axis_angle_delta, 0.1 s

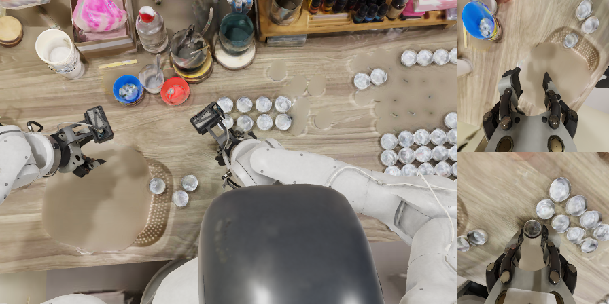R 367 36 30, 35 26 -90, 61 -79 2, 36. L 338 324 102, 19 -41 -89, -91 -42 0, 42. Camera 139 39 1342, 16 0 -99, -1 -100 0

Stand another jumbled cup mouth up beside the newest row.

right position: 0.2 0.3 -0.8; rotation: 0.55 0.75 0.38 0.2; gripper: 3.5
left position: 0.0 0.0 0.0; rotation: -0.44 0.73 -0.52 0.1; gripper: 4.2
